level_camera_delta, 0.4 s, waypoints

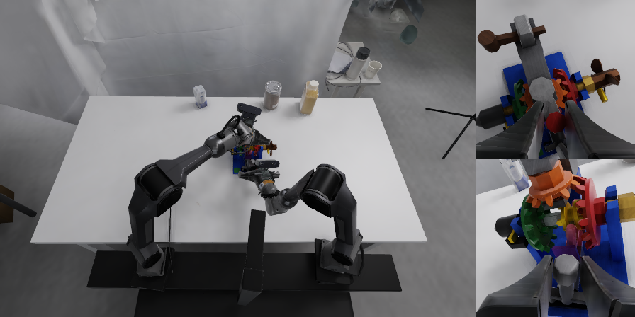R 71 856 507, -30 34 89, 93 33 18, 23. L 55 747 552, 21 82 54, 94 -1 -35, 15. Camera 927, 1 85 52, 100 -2 0

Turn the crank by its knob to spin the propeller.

R500500500500500500499 L485498504501501500498
